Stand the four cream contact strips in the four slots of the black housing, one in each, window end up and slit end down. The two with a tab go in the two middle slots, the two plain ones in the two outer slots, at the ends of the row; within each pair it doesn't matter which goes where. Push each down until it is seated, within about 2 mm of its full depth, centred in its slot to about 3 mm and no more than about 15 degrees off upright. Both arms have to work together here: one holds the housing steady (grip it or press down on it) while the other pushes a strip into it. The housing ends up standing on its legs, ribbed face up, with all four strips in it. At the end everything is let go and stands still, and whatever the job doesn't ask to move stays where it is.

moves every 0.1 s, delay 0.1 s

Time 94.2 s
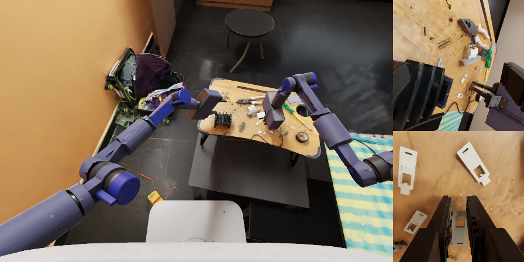C559 R587692381508599512505487599010e615617292 L531677394573557537551418526070e442609290 E500560

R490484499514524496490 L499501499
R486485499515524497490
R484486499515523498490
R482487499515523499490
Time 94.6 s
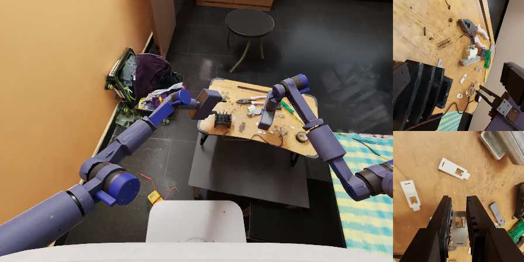C559 R581685381521593529540465585010e610624285 L531677394573557538550418526070e442609290 E500560

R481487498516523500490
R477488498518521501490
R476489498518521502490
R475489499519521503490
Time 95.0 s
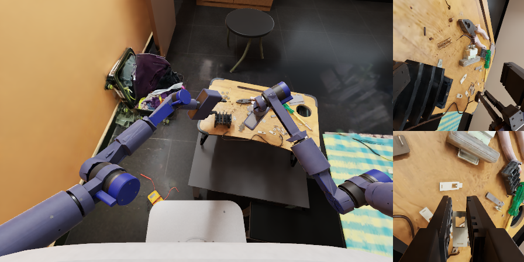C559 R573680380532584543566447553010e599629278 L531677394573557538550418526070e442609290 E500560

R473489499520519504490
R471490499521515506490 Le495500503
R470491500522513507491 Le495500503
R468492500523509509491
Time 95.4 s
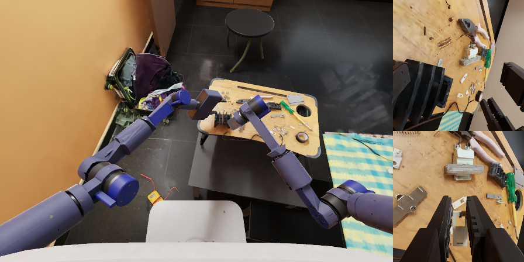C559 R561675381539570560581443514010e589633269 L531677393573557538551418525070e441609290 E500560

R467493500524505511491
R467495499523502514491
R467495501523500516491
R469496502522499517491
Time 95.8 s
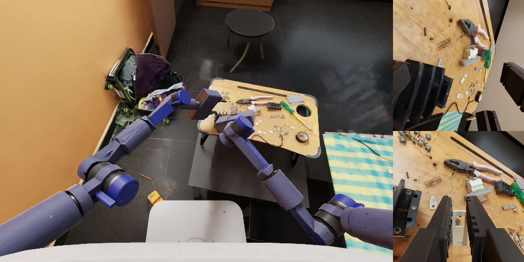C559 R547672382529551581592462491010e585636260 L530677394573557538551418526070e441609291 E500560

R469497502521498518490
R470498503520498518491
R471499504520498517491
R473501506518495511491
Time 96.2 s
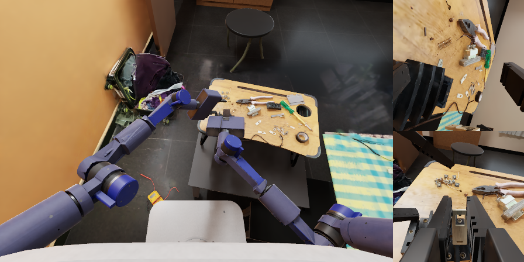C559 R534671383516528595599494485010e584637255 L530677394573557538551418526070e441609291 E500560

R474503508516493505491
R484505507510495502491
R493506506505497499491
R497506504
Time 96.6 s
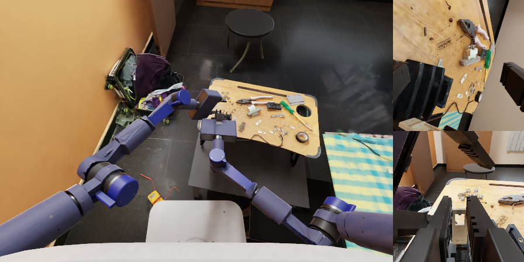C559 R526674385508514599600501492010e583636258 L530677394573557538550418526070e441609291 E500560

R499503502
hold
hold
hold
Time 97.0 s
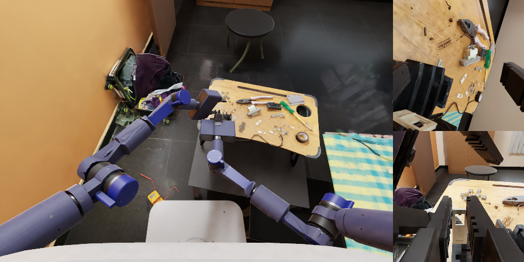C559 R526675386507513599600500493010e582635259 L530677394573557538551418526070e441609291 E500560

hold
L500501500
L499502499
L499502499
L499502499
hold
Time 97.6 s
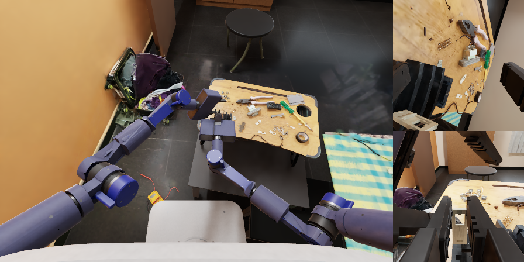C559 R526675386507513599600500493011e582635259 L530677394573556538550417526069e441610290 E500560

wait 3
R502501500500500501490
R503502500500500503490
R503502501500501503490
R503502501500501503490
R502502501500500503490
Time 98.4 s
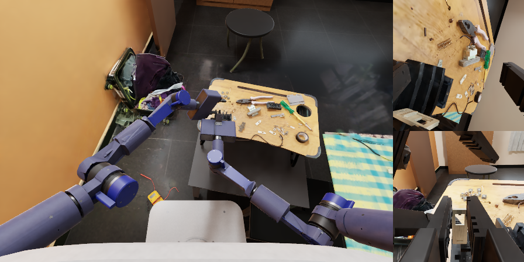C559 R526675386507513599600504492011e582635259 L530677394573556538550417526069e440610290 E500560

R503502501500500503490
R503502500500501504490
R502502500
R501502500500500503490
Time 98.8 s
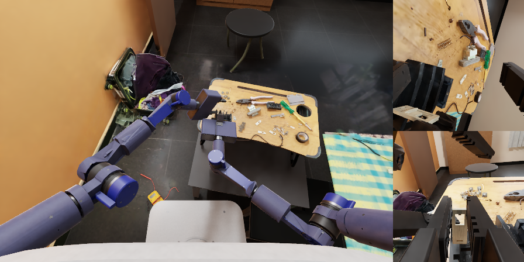C559 R527676386507513599599510492011e583635259 L530677394573556538550417526069e440610290 E500560

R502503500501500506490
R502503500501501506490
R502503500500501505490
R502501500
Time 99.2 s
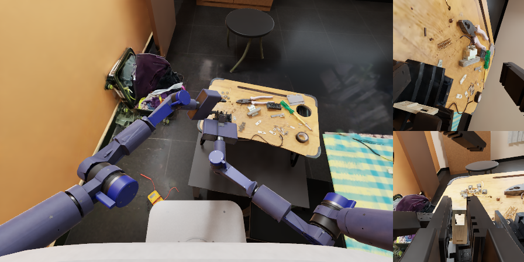C559 R528677386507513599598517491011e583636260 L530677394573556538550417526069e440610290 E500560

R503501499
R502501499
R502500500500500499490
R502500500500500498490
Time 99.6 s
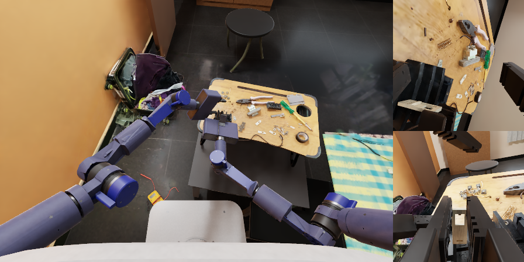C559 R529677386507513599598519490011e584636260 L530677394573556538550417526069e440610290 E500560

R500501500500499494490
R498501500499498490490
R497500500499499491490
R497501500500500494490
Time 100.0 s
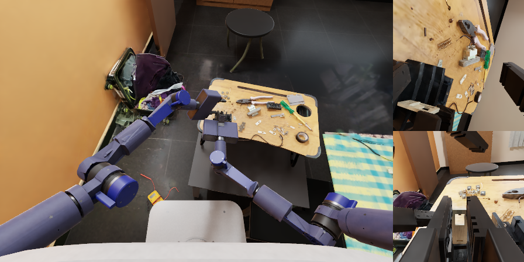C559 R528677386506513599599507493011e584636260 L530677394573556538550417526069e440610290 E500560

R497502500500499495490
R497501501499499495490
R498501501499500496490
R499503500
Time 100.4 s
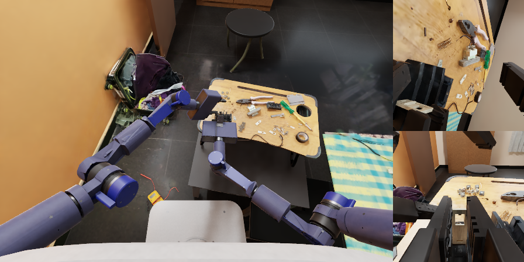C559 R528679386507514599600500493011e583635260 L530677394573556538550417526069e440610290 E500560

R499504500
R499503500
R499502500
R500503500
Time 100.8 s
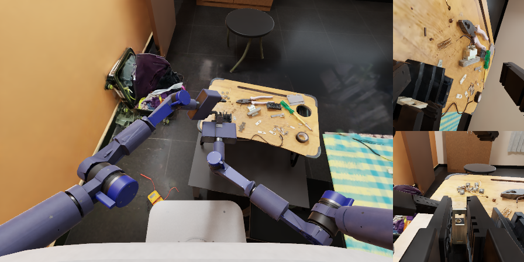C559 R528680386508514599600500492011e582635261 L530677394573556538550417526069e440610290 E500560

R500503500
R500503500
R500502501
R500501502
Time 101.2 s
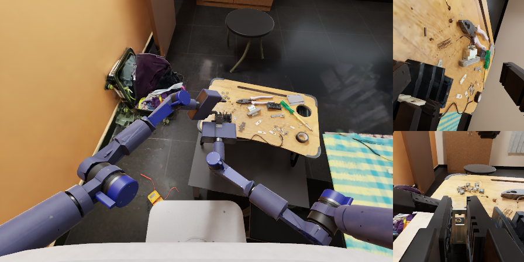C559 R528681386507513599600499493011e581634262 L530677394573556538550417526069e440610290 E500560

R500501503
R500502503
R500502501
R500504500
